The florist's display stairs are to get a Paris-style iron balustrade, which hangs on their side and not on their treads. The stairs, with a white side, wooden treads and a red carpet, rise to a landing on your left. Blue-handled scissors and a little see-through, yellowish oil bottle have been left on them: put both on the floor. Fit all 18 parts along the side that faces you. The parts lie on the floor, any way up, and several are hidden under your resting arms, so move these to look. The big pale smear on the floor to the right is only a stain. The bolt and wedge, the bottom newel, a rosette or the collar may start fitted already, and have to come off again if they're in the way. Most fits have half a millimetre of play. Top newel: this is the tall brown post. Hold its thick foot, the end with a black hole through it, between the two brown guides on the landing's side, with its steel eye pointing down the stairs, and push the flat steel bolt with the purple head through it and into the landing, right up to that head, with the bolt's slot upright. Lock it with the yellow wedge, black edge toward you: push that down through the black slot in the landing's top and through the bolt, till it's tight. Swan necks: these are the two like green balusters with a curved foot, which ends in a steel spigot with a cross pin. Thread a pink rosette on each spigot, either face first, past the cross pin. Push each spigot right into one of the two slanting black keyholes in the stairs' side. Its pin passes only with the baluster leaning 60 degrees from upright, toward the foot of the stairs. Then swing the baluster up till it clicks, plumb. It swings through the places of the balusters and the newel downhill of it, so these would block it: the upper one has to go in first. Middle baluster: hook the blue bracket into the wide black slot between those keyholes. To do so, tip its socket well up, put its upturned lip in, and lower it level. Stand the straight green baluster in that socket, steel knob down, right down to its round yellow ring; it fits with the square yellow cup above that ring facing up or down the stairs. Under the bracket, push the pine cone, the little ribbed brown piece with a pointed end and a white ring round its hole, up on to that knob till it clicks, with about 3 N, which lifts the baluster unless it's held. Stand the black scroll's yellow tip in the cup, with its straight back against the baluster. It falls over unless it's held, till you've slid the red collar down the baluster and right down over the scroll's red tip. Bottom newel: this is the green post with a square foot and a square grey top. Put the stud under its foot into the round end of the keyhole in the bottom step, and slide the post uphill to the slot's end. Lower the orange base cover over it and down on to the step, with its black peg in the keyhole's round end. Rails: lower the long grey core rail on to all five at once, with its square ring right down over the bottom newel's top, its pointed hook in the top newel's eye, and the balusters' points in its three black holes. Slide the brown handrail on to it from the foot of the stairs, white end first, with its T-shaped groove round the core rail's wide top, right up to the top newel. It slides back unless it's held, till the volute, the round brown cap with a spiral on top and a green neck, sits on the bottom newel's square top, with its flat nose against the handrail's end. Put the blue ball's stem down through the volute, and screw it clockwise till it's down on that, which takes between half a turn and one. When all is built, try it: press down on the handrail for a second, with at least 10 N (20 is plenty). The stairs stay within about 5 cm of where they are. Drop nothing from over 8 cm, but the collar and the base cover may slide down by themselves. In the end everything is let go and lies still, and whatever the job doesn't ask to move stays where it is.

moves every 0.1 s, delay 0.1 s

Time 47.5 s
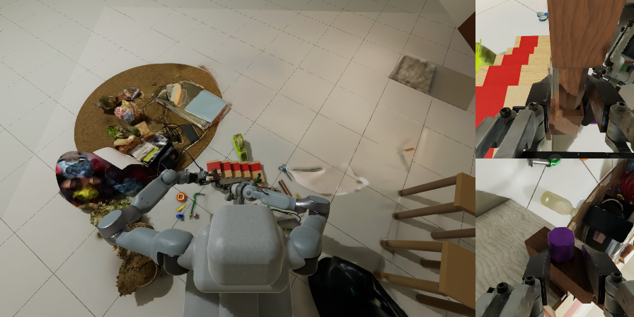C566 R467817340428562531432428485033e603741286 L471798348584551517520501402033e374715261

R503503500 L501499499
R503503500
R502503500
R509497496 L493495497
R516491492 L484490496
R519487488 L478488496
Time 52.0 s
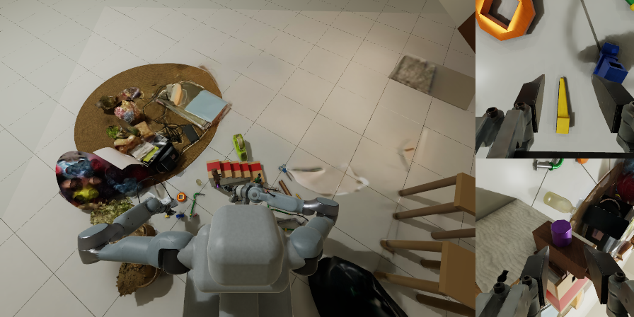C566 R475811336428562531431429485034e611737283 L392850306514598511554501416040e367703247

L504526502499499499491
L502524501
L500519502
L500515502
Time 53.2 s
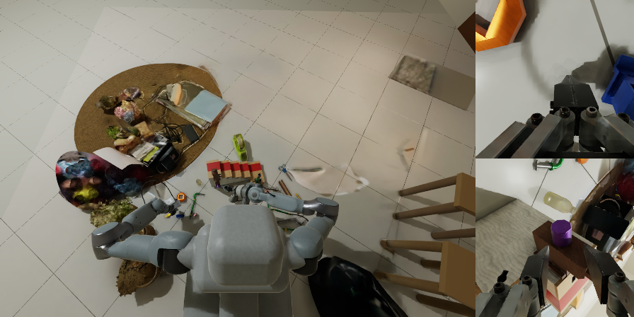C566 R475811336428562531431429485034e612736281 L394862307515598510555500417000e370711248

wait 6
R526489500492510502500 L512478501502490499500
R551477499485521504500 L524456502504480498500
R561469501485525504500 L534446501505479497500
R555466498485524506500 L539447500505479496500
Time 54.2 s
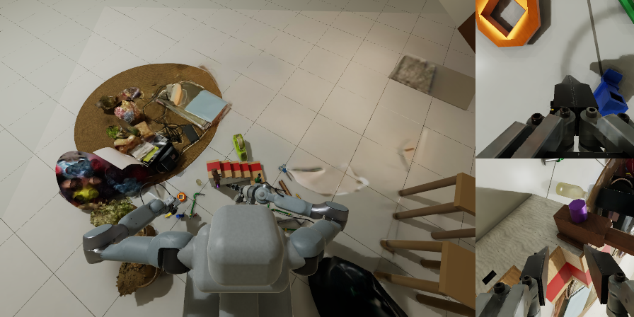C566 R493805336435566537434426516034e622730273 L399848308513597519574504433000e367701245

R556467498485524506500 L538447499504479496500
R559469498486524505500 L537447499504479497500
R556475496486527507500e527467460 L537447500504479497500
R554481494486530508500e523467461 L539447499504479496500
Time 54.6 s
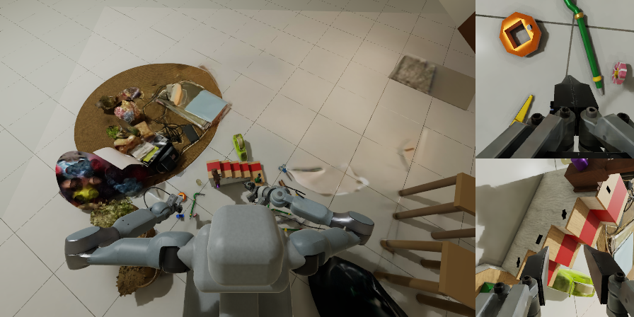C566 R517794334445570545455429555034e635716259 L411826308507596529593504463000e365687243

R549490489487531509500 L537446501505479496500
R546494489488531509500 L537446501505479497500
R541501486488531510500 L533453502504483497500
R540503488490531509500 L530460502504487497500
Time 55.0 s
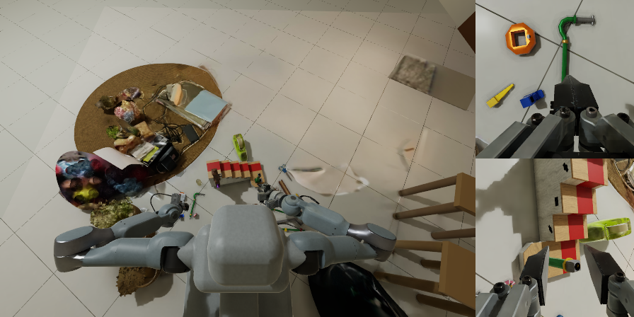C566 R537792329458573554499440580034e641703247 L423806307500593535600502494000e365678242

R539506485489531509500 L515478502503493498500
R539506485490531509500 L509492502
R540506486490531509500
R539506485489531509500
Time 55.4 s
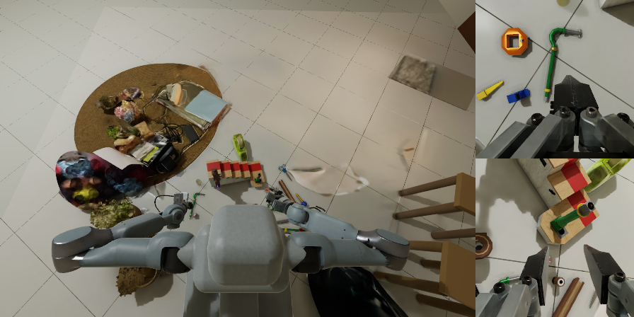C566 R553795323474577558545457578034e644692242 L427801308499593538600500501000e365677242

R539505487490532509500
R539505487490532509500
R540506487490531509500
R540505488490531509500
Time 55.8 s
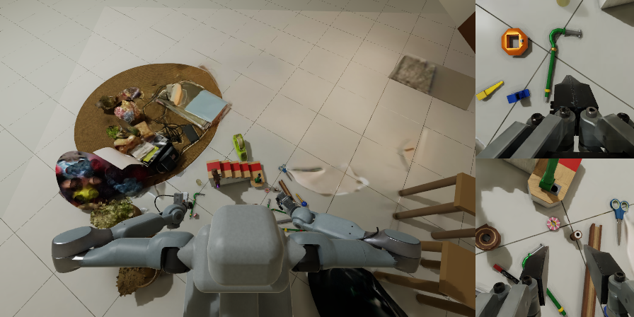C566 R569797317489584553583479552034e644680242 L427801308499593538600500501000e365677242

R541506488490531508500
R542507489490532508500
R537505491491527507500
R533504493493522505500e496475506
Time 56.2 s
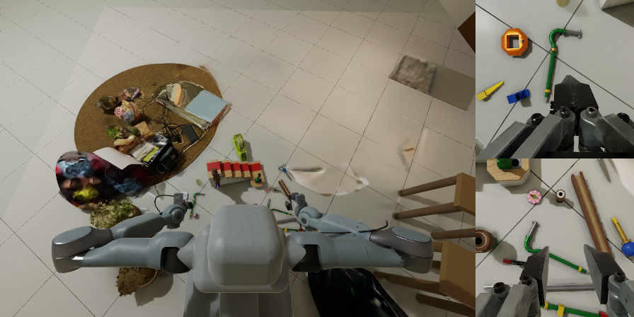C566 R585800310498591542599497511034e644670243 L427801308499593538600500501000e365677242

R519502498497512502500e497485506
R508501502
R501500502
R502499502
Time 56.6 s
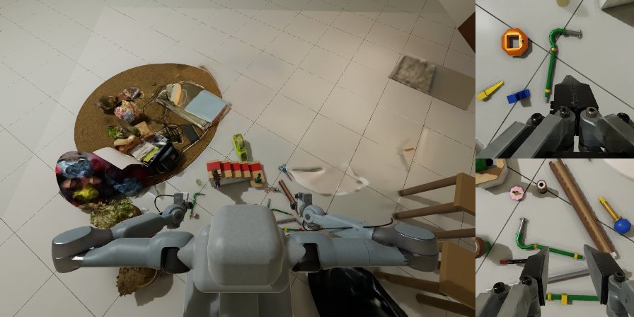C566 R589801309500592539600499501034e643665245 L427801308499593538600500501000e365677242

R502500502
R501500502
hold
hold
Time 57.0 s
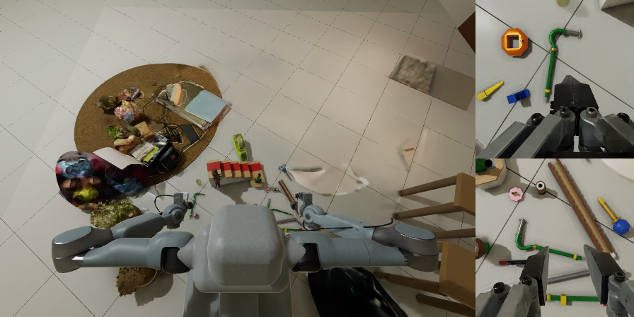C566 R589801310501592539600499501034e643665245 L427801308499593538600500501000e365678242

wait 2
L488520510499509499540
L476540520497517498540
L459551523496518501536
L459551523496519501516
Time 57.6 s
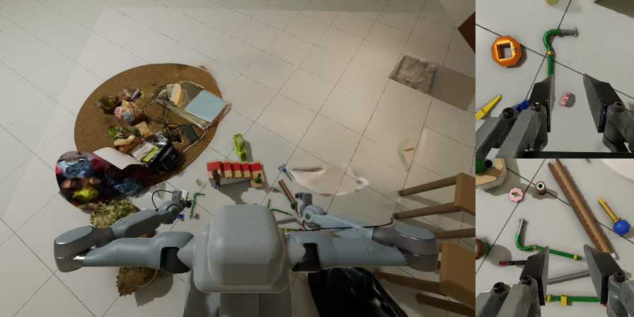C566 R589801310501592539600499501034e643665245 L424811313509593535598497482034e365681243

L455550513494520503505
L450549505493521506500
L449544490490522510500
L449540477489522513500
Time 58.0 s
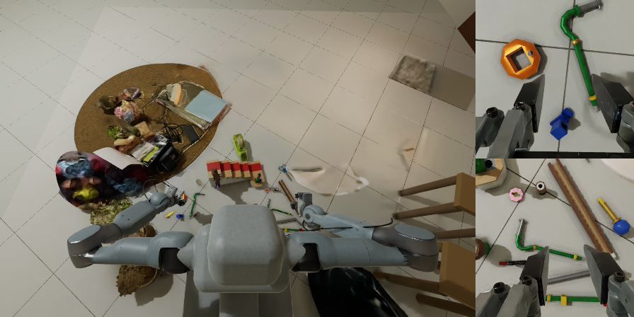C566 R589801310501592539600499501034e643665245 L405833316513597519584499446044e366695245

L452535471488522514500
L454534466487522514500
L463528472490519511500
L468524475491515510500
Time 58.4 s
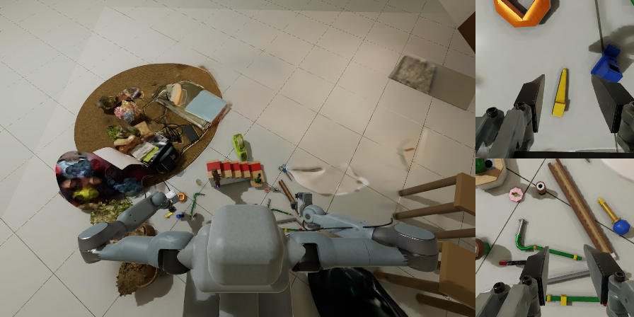C566 R589801310501592539600499501034e643665245 L388846305497600501562503421044e367702247

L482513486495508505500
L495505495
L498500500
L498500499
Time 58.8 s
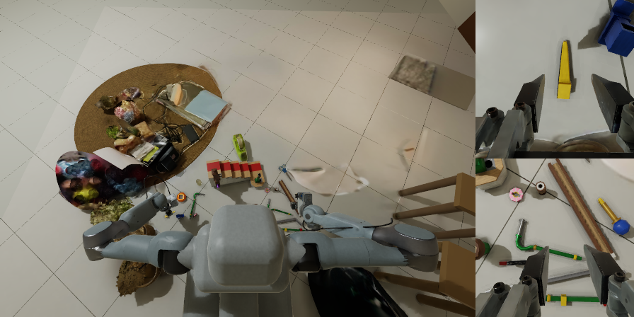C566 R589801310501592539600499501034e643665245 L384849302493600497556502417044e368705249

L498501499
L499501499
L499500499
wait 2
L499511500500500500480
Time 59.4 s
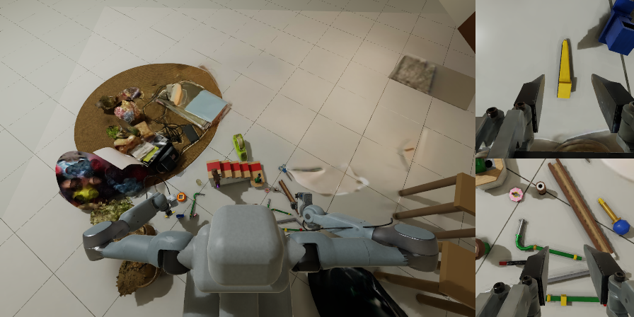C566 R589801310501592539600499501034e643665245 L384849301492600497556502417044e368705249

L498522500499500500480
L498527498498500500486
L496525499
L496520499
